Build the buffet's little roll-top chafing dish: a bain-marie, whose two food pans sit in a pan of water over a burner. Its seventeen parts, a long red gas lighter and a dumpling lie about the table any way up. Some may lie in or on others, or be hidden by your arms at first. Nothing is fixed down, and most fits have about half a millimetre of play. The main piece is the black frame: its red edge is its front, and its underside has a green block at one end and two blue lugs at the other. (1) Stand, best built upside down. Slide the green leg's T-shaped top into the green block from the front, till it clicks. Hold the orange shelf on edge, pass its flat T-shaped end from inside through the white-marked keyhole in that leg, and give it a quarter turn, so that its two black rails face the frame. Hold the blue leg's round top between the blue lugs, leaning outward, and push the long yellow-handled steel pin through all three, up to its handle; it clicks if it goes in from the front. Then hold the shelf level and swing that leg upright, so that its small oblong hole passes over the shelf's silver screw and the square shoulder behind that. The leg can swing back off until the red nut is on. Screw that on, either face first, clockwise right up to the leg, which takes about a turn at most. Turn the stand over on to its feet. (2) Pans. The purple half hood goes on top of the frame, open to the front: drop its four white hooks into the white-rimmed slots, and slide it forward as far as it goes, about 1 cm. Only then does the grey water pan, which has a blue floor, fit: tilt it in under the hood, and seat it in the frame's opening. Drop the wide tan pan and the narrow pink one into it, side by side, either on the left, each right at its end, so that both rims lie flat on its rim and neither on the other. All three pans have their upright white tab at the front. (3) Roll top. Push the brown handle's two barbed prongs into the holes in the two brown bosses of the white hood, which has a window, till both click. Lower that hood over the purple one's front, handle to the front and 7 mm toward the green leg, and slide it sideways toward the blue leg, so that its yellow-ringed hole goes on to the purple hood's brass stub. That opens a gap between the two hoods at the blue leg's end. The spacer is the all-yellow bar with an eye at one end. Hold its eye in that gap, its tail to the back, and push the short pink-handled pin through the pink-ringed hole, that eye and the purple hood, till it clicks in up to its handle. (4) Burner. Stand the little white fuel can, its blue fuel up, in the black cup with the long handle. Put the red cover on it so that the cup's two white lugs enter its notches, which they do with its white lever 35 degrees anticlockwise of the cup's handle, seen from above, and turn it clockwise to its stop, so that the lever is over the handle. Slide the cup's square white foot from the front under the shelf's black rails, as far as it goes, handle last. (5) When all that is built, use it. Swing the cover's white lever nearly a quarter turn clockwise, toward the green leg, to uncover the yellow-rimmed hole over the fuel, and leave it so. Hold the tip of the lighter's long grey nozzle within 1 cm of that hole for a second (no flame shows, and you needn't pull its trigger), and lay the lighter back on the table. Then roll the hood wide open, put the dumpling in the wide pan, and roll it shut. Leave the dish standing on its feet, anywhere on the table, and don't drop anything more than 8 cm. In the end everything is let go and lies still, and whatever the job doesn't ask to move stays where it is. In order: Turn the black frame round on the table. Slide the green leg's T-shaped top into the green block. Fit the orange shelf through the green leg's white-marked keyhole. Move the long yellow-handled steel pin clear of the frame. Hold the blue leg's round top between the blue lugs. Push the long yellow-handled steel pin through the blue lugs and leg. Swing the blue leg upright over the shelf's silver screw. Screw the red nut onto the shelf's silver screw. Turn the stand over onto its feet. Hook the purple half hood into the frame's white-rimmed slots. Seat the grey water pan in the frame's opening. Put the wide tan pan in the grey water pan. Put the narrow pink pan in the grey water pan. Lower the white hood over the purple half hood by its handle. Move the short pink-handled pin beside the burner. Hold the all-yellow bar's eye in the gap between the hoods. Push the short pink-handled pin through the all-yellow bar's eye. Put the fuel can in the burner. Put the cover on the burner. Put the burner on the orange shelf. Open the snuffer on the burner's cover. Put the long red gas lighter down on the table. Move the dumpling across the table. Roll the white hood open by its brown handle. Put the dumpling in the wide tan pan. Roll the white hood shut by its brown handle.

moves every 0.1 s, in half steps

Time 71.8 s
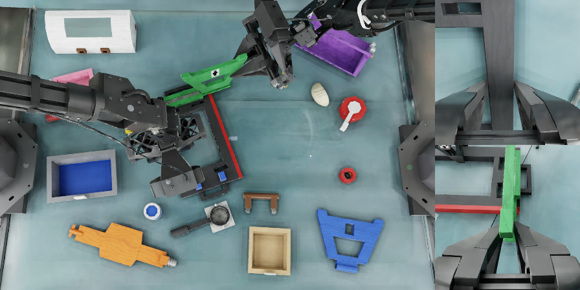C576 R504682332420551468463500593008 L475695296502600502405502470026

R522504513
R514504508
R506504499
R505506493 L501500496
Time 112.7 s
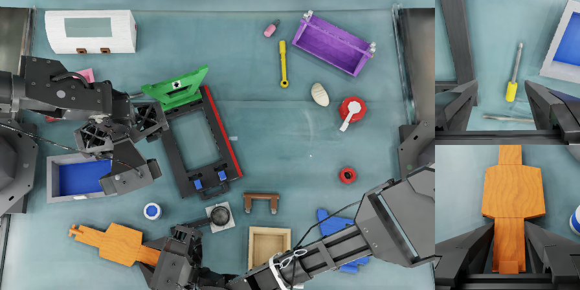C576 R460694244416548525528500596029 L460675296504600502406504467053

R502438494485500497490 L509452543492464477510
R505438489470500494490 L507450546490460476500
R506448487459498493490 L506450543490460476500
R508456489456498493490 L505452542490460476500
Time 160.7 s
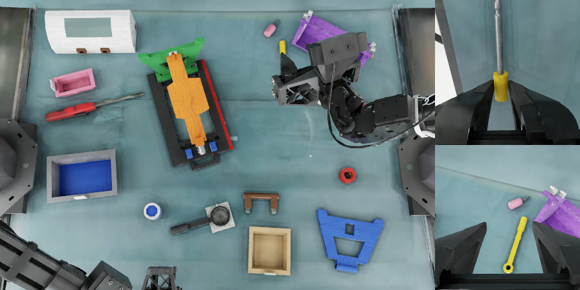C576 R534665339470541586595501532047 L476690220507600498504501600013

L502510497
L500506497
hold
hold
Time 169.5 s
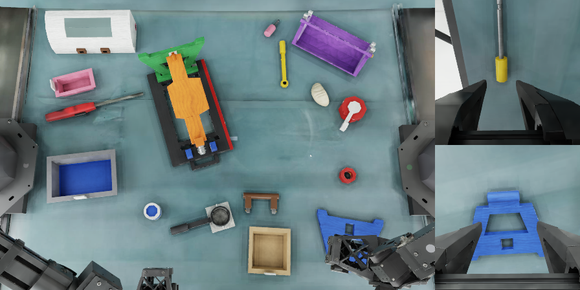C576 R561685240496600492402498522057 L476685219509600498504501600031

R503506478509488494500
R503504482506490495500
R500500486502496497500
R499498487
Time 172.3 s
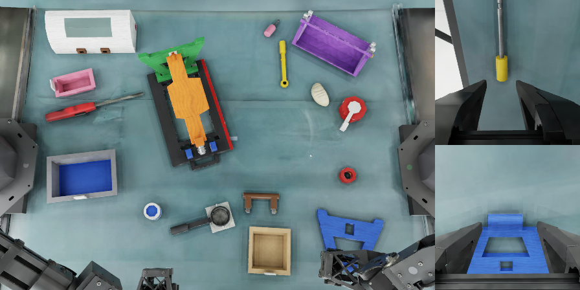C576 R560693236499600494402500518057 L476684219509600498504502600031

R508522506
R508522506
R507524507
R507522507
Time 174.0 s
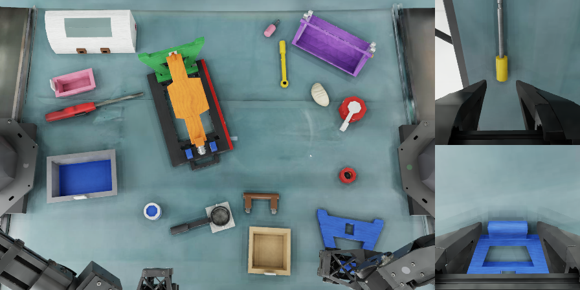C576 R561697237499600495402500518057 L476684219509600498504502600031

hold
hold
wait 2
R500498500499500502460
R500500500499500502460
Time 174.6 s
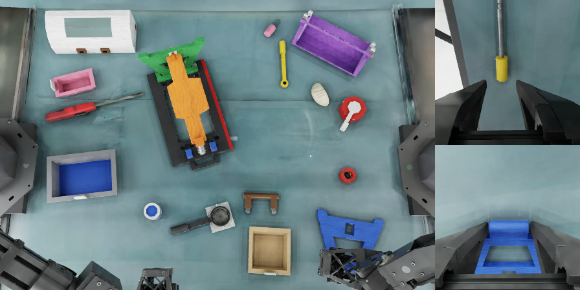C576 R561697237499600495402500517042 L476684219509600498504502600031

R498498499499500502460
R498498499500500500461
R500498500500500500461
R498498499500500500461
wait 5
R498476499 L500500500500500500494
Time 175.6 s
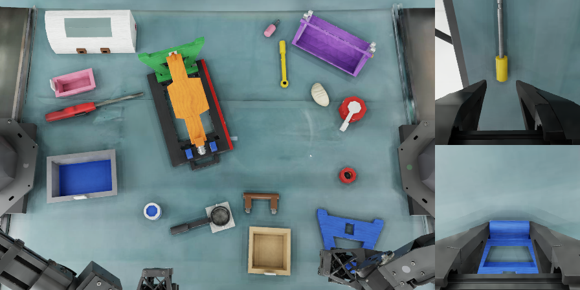C576 R562697237500600495402501517039 L476684219509600498504502600030

R498454499 L498502499500500500494
R485432507508494506490
R477422516518488510490
R469426527526482511490
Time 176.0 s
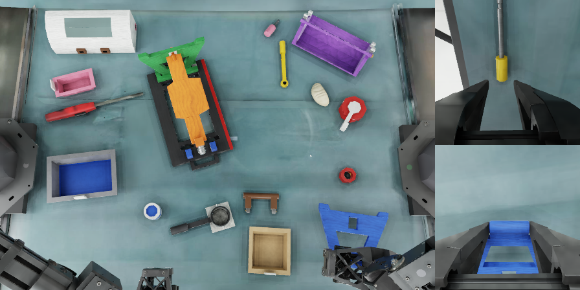C576 R560687240498600503401498512039 L476684219509600498504502600026

R463430535531478512490
R459436542532478513490
R455436544534476514490
R457444541530478513490 L506478519500494497500
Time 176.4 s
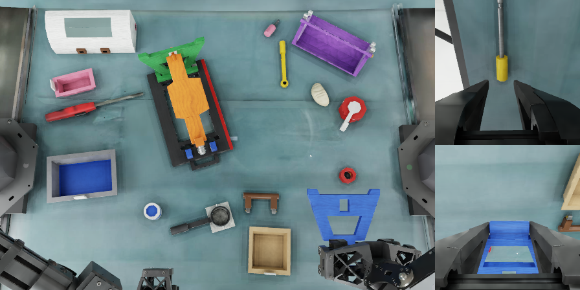C576 R555678248492598520400493499039 L476684219509600498504502600026

R463452535526482511490 L512456538497486493500
R465458532525484510490 L519442553496482492500
R464458531524484512490 L518440561496478492500
R463460532524484512490 L514442564497478493500
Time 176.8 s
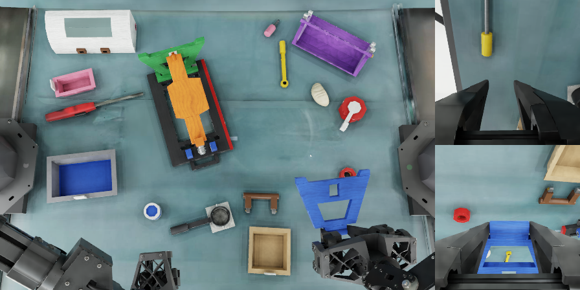C576 R549671255484592536402489485039 L479674226515599496494505600026

R464460534522484510490 L512442560497480493500
R464460534522484510490 L513442558497480493500
R462460537524484512490 L515442559496478492500
R462460537522486510490 L515444559496478492500
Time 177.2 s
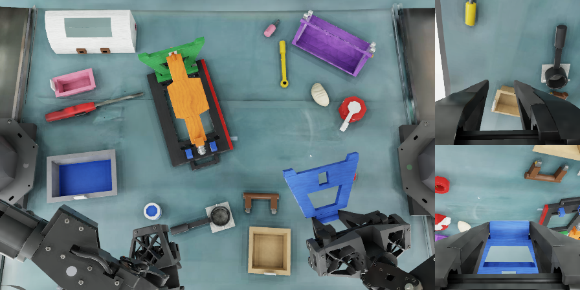C576 R544666260477586546404488474039 L481664234520598495484508598026

R460460540524486512490 L515444559497478493500
R460460543524486512490 L515444559496478495500
R461460541524486512490 L514444556496480492500
R462462544524486512490 L520440555494480491500
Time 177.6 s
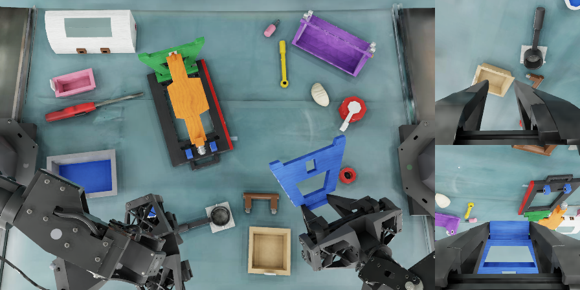C576 R538660267467577555409489461039 L483653245525597496472511595026

R464464548525488510490 L524436556495478489500
R467466548525486510490 L524436553494478491500
R467468550526486508490 L524434556494478491500
R467470548526486508490 L526434557495478489500
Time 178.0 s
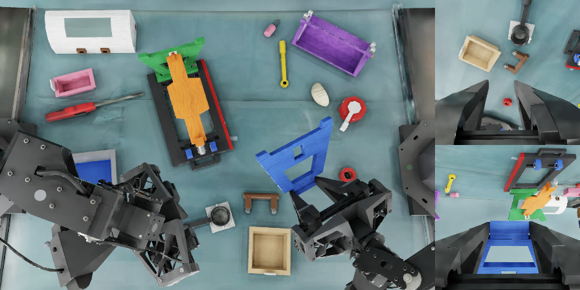C576 R532655273458567562413491451039 L487643255531595497462515591026

R467468548526486508490 L524438556495478489500
R467468548526486508490 L525438554495480489500
R467468550528486509490 L529438557495478489500
R468468549526486511490 L528440558494478491500
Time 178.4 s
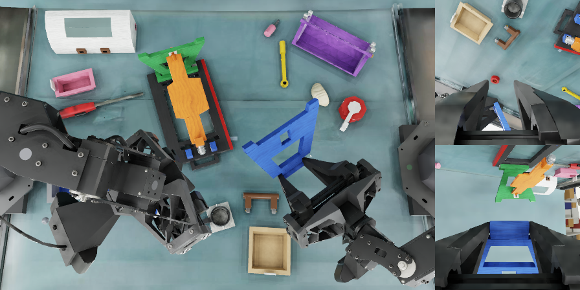C576 R527650279451557566418495443039 L490634263536593498453520586026

R468468549526486508490 L528442558494478491500
R468468546526484508490 L529442559494478491500
R471470545526486508490 L529446557494480491500
R479476534517490507490 L523462540496486492500
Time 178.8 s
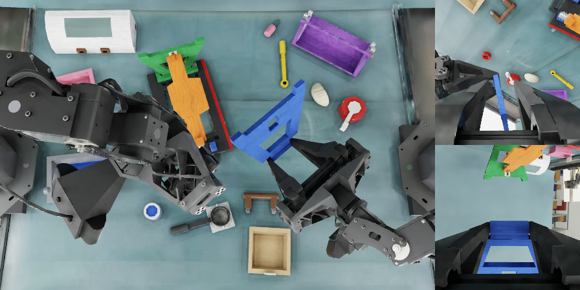C576 R521645286442545568424501435039 L494623274541591500444525579026

R482478529515492506490 L522476535496488495500
R484478526515492506490 L524484529498488496500
R484482526514494505490 L527488531497488498500
R488484524512494504490 L524496529497490498500
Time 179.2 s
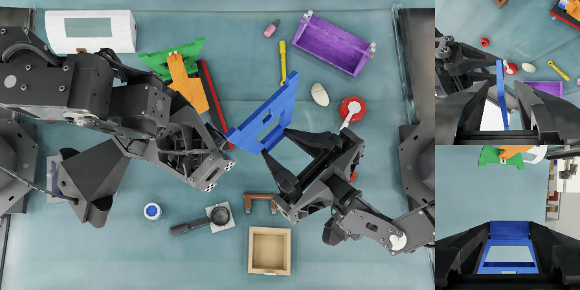C576 R518643289438539568427503431039 L496618278544590501441528576026

R490484522512496504490 L522498525498492499500
R492486519510496502490 L521502519498492499500
R493488517510496502490 L520502517498494499500
R493488517509498504490 L517502517497492500500
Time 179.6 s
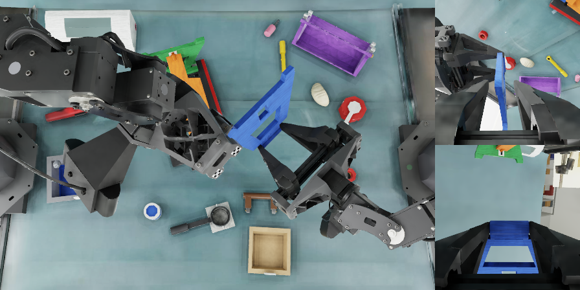C576 R517641291435535568429506429039 L498617281546589502439530574026

R493488517508498503490 L519502518497492500500
R493488517508498503490 L517504517497494500500
R497492515506498502490 L514506512
R499492512 L513508506
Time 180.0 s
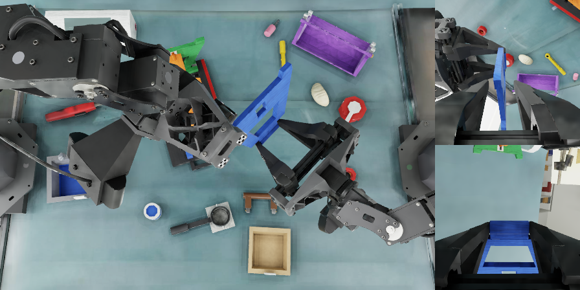C576 R516640292434533567430507429039 L499616283546589502438531572026

R499492512 L512508504
R500494510 L512506504
R500494510 L511508505
R499494509 L509508504
R499494509 L509508504
R499494509 L509508504
R499494509 L509508504
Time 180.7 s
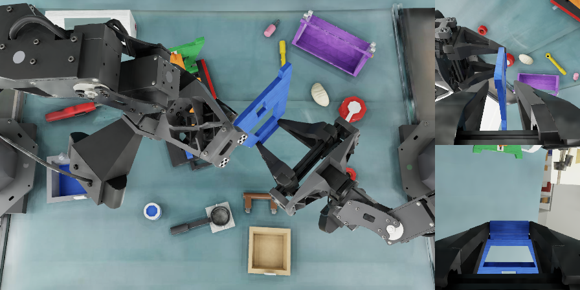C576 R516640292434533567430507428039 L500616283546589502438531572026

R500494510 L509508504
R499494509 L508506503
R500494510 L505506503
R500494510 L503504502
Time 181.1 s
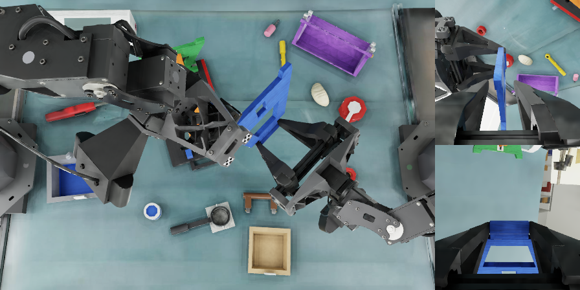C576 R516640292434533567430507428039 L500617283545589502437530571026

R500494510
R500494510
R500494510
R499496509
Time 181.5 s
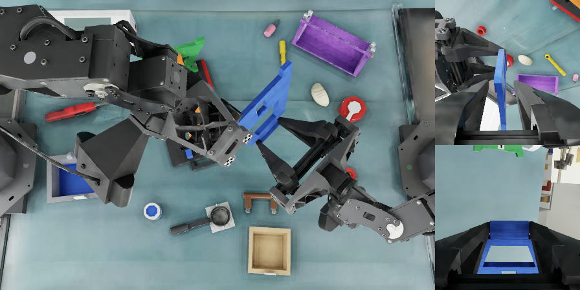C576 R516640292434532568430507429039 L501617283545589502437530571026

R499498504
hold
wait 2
L506512499
L513522499
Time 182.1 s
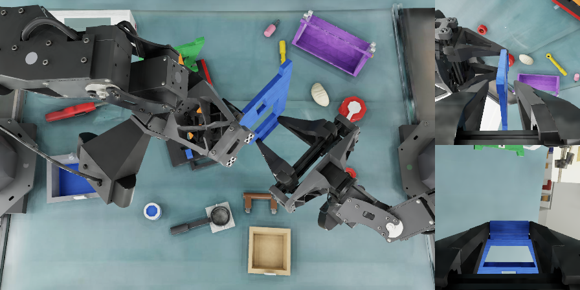C576 R516640293434532568430507429039 L502617283546589502437531571026

L513530499499498502500
L510532500
L504528501
L502526501
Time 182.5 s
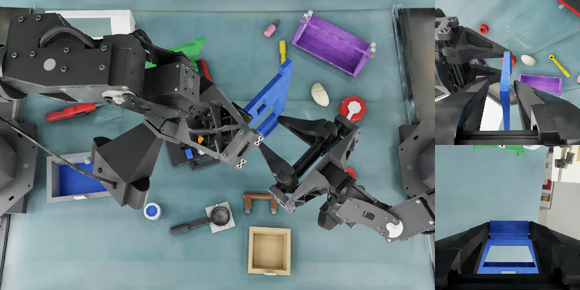C576 R516640293434532568430507429039 L504620283547588502437532571026

L502528501
L502528501
L502528501
L500526500
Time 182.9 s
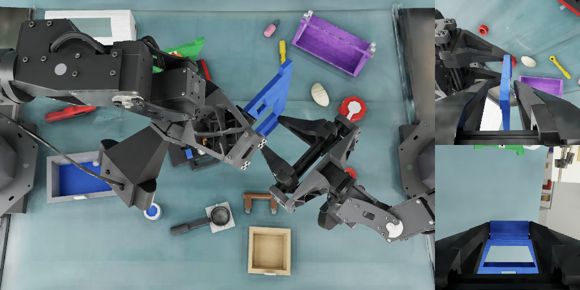C576 R516640293434532568430507429039 L505623283547588502437532571026

L499522502
L496518499
L494514501
L494514501
L494514501
L494512501
L494514501
L494514501
L494514501
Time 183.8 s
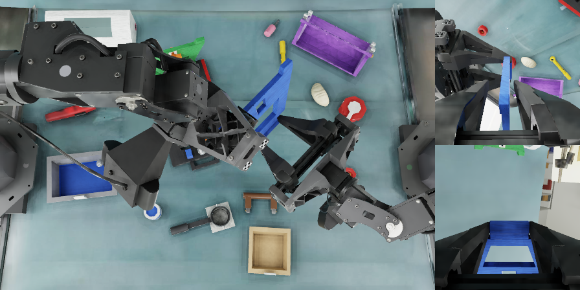C576 R516640293434532568430507429039 L506624283547588502437532570026

L494514498
L494508501
L497506500
L497506500
L497504500
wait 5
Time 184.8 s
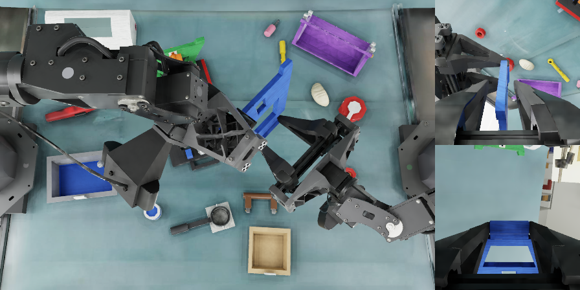C576 R516640293434532568430507429039 L505625283545589502436531570026

hold
hold
L500498500500500500474
L500500500500500500474
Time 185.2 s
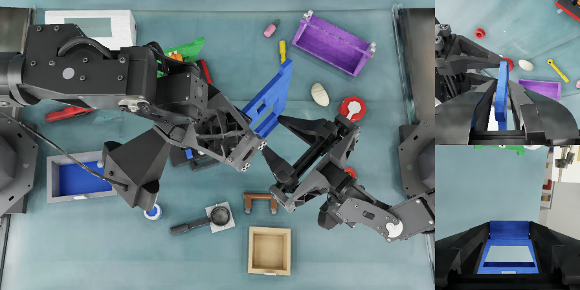C576 R516640293434532568430507429040 L505625283545589502436531570010

L500498500500500500487
L500498500500500500493
L500498500500500500493
L500498500500500500493
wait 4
R500500500500500500519
R500498500500500500519
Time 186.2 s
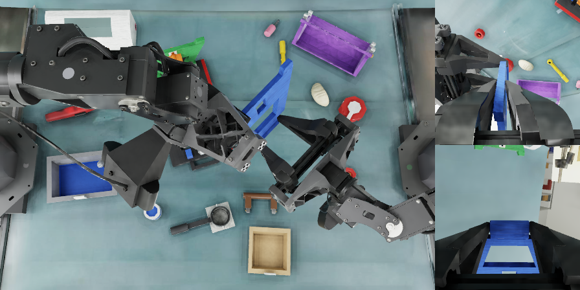C576 R516640293434532568430507429041 L505625283545589502436531570008

R500498500500500500516
hold
hold
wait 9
R518492481
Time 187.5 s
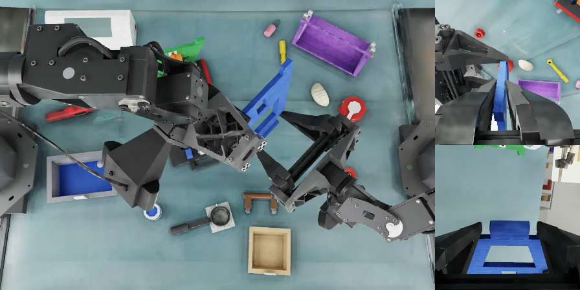C576 R516639293434532568430508429057 L505625283545589502436531570008

R535484464
R542482447492498501500
R541488441483496500500
R527500448471496499500
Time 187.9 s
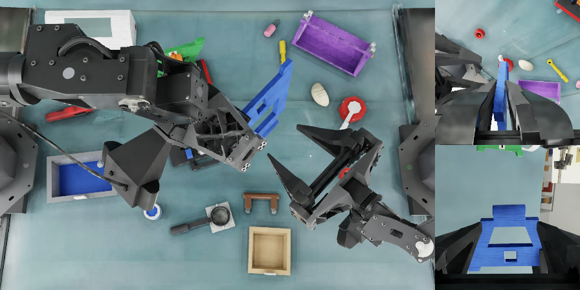C576 R523637285434536566430503429057 L505625283545589502436531570008

R512508455461496500500
R499512456454496500500
R495512455451498500500
R492512455451500500500
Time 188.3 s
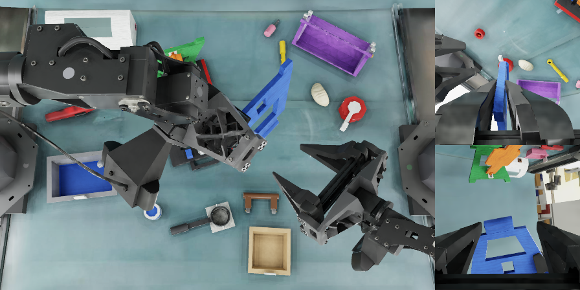C576 R524640279434550556431489429057 L505625283545589502436531570008

R491512457451500500500
R489514460451502500500
R488512462451504500500
R488514462451506500500
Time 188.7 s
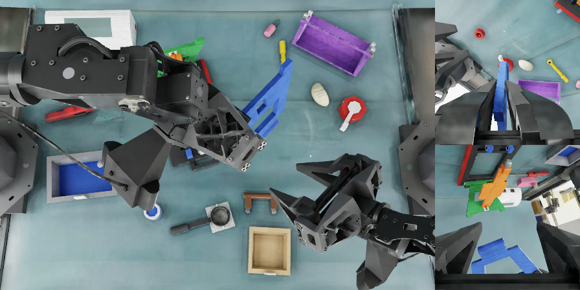C576 R523644273436565541430472435057 L505625283545589502436531570008

R486514461451508500500
R484512460450510502500
R483514459450510499500
R481518457450510499500
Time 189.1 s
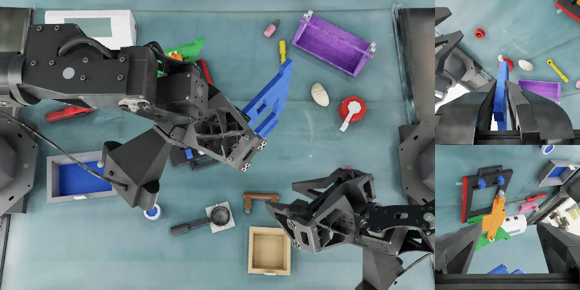C576 R521649266439576522426454451057 L505625283545589502436531570008

R480518459451510500500
R480520459452512498500
R480518459452514498500
R478518458451516500500
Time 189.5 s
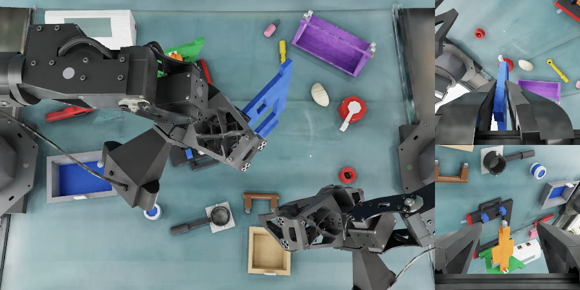C576 R519653259441581505422445469057 L505625283545589502436531570008

R477518457451516500500
R475518458451518500500
R477518460452520498500
R477522460452520498500
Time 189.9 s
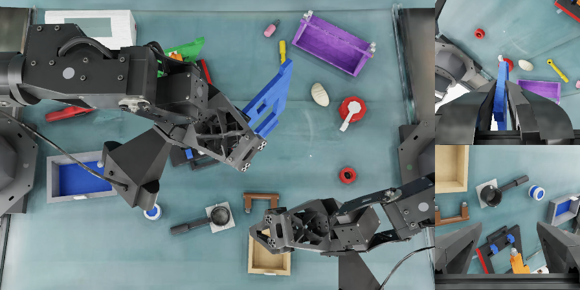C576 R516657252442580490420441491057 L505625283545589502436531570008

R476522461452522498500
R475524463452524498500
R478528465455526495500
R478528465455526495500
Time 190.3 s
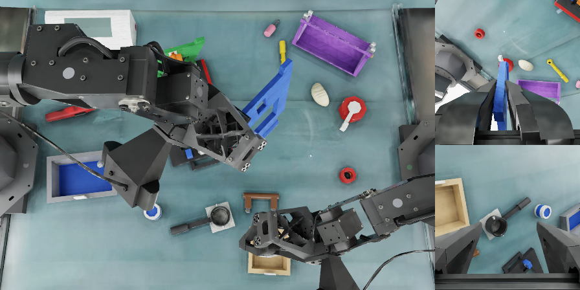C576 R512661245440577477420443516057 L505625283545589502436531570008

R478530465456526496500
R477530467458528497500
R477530467458530497500
R476528464459532496500
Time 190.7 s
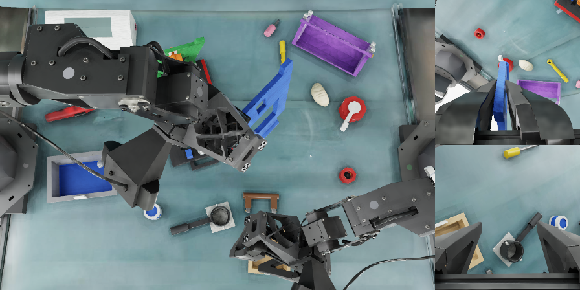C576 R508666240437572469423451541057 L505625283545589502436531570008

R476530464461534497500
R475528458462534498500
R475528458464532499500
R474526457466534500500
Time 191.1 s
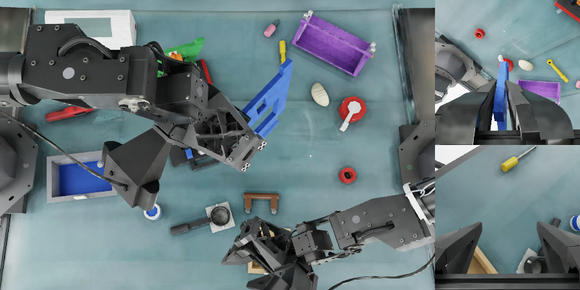C576 R505673234433567468433463564057 L505625283545589502436531570008

R469524457466536503500
R465520459467540501500
R465520459469540503500
R465520463469542503500
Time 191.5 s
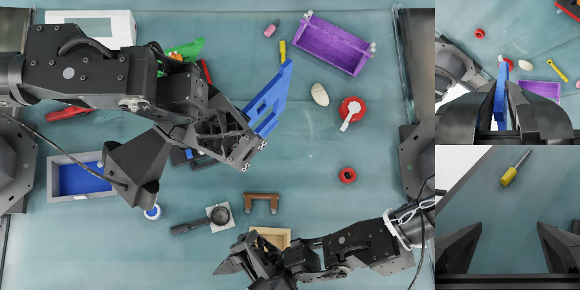C576 R499679228426561472449476583057 L505625283545589502436531570008

R465520463472542505500
R464518465474544506500
R464518465475544504500
R477508474482530505500
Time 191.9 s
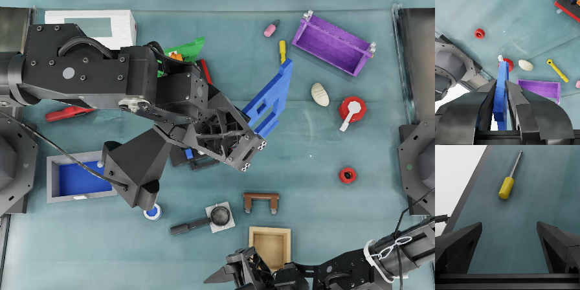C576 R494684223420557483471487595057 L505625283545589502436531570008

R479506478485526504500
R478504480485526504500
R479504478485526504500
R487496481489518505500
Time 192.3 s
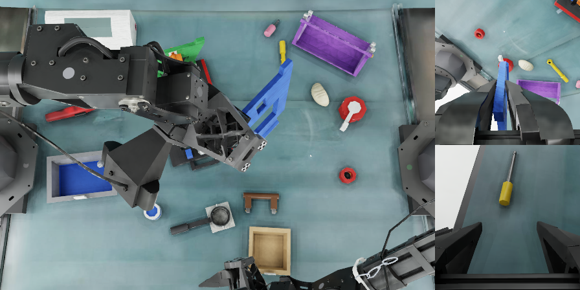C576 R490687222418556491483492598057 L505625283545589502436531570008

R487496484489516505500
R486496485489516505500
R486496485489518505500
R488496482491518506500
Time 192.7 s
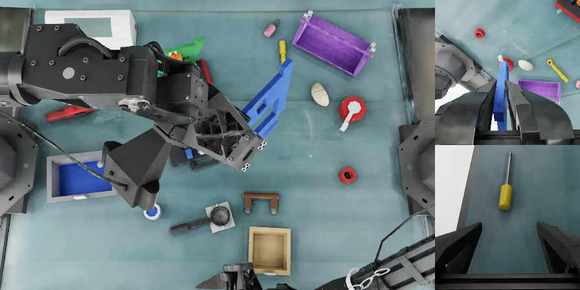C576 R488689221417555497494496600057 L505625283545589502436531570008

R488496482491516506500
R490494483492514504500
R495490487493508503500
R496486488495504504500
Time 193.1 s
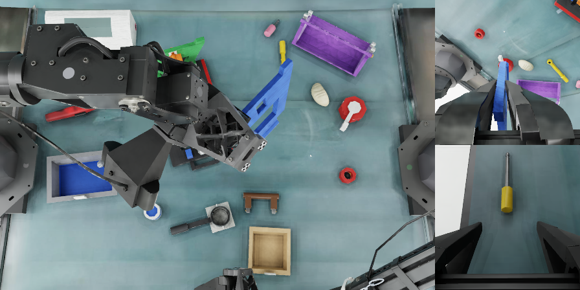C576 R487690220416555501500499600057 L505625283545589502436531570008

R498486489
R498484489
R497484490
R498484489
R499484492
R497484490
R498484489
R499484492
R499484492
R499484492
R499484492
R484494491497502505475
R473504493498502503475
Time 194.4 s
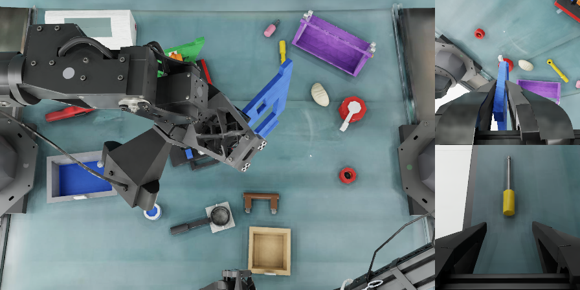C576 R486690219416554501501500600041 L505625283545589502436531570008

R472514498499500502486
R472512502
R473510508
R474508509
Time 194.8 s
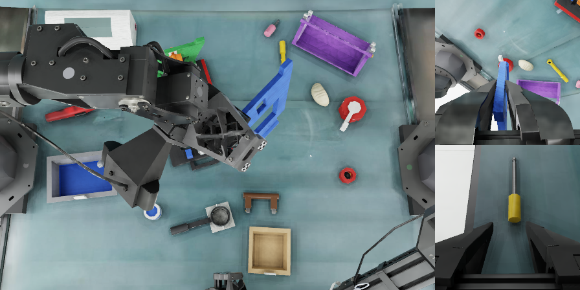C576 R482693218416554500499500600033 L505625283545589502436531570008

R479504510
R481502506
R480504508
R477504508
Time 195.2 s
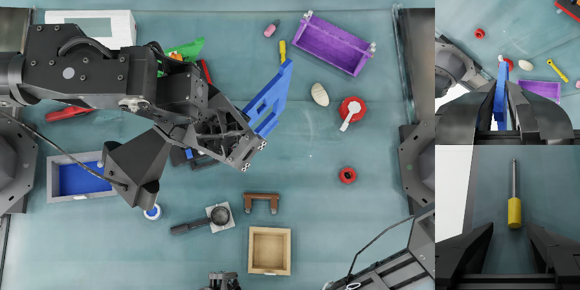C576 R480695218416554500500500600033 L505625283545589502436531570008

R480502508
R485498507
R490496508
R491494506
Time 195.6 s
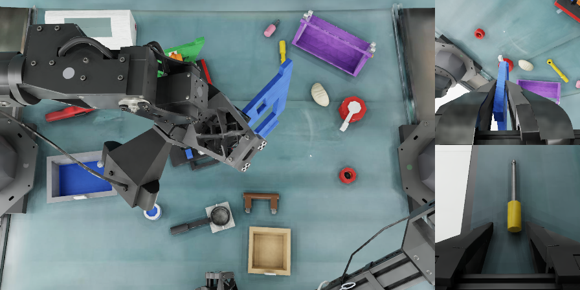C576 R479695218415553500500500600033 L505625283545589502436531570008

R493494507
R493494507
R493494507
R493494507
R493494507
R493494507
R494496508
R497496505
R496496502
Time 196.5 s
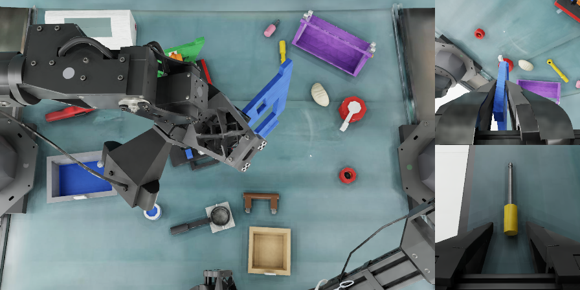C576 R478695219415553500501500600033 L505625283545589502436531570008

hold
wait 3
R500498500500500500467
R500498500500500500467
R500500500500500500481
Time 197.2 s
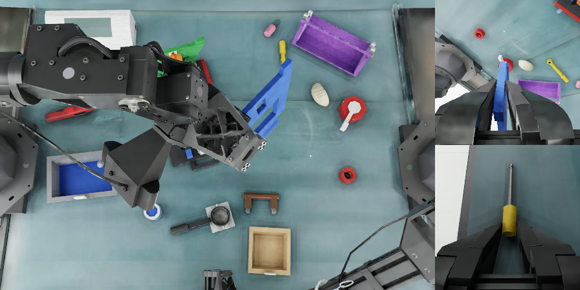C576 R478695219415553500500500600013 L505625283545589502436531570008

R500500500500500500487
R500500500500500500487
R500500500500500500488
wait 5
R500476500
R502454501
R520436514
